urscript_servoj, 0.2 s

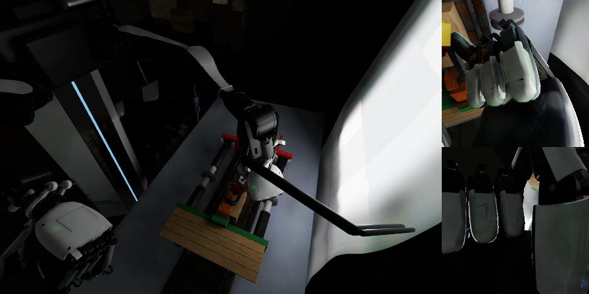R joints -29 -2 22 79 28 -156, 355 -358 231, 20 0 -98, -97 -11 -20, 0, tips 39 81 64, 39 57 67, 23 74 8, 39 72 -5, 53 72 -17. L joints 0 -116 129 0 62 82, 516 49 140, -65 3 -76, 70 -38 -61, 31, tips 29 -101 73, 31 -44 75, 20 -74 9, 32 -73 -5, 47 -73 -20. Camera 619 -317 679, -32 60 -73, 88 47 0
servoj([-0.5085, -0.0321, 0.3920, 1.3736, 0.4806, -2.7141]) # right
rq_move(255) # right
set_thumb([0.039, 0.081, 0.064]) # right
set_index([0.039, 0.057, 0.067]) # right
set_middle([0.023, 0.074, 0.008]) # right
set_ring([0.039, 0.072, -0.005]) # right
set_little([0.053, 0.072, -0.017]) # right
servoj([0.0057, -2.0188, 2.2458, -0.0005, 1.0825, 1.4295]) # left
rq_move(171) # left
set_thumb([0.029, -0.101, 0.073]) # left
set_index([0.031, -0.044, 0.075]) # left
set_middle([0.020, -0.074, 0.009]) # left
set_ring([0.032, -0.073, -0.005]) # left
set_little([0.047, -0.073, -0.020]) # left

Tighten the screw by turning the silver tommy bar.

set_index([0.039, 0.056, 0.067]) # right
servoj([-0.0038, -1.9985, 2.1812, 0.0284, 1.0871, 1.3832]) # left
rq_move(155) # left
set_index([0.031, -0.044, 0.074]) # left
